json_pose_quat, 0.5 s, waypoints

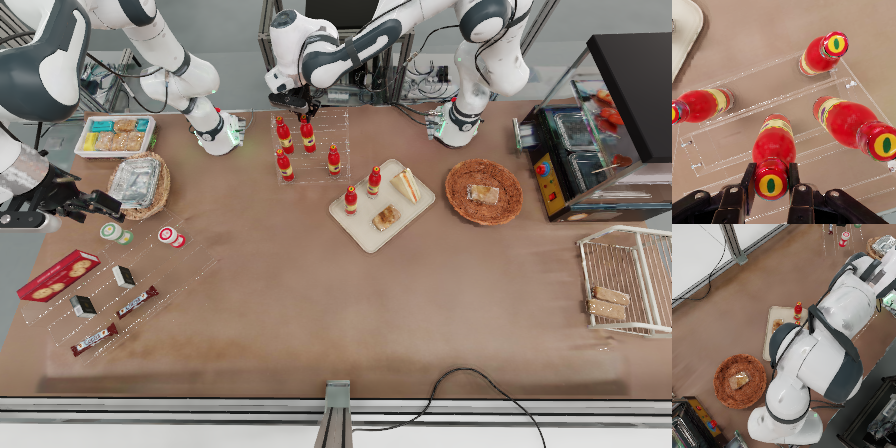R 105 -632 257, 0 1 -100, -30 -95 -1, 29. Camera 843 -492 1067, -37 -3 -93, 0 100 -3
{"arm": {"position": [0.105, -0.632, 0.257], "rotation": [0.003, -0.988, 0.152, 0.003], "gripper": 0.029}}

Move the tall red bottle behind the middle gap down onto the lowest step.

{"arm": {"position": [0.104, -0.632, 0.299], "gripper": 0.000}}
